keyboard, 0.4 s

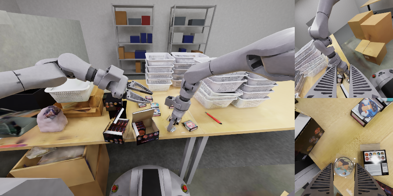R 165 563 580, -15 98 12, 62 -1 79, 65. L 7 277 475, 89 45 7, -20 53 -82, 36. Base. Camera 581, 0 51 86, 100 -1 0

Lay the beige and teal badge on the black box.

R> a4 r1 s1 j1 x9 L> x1
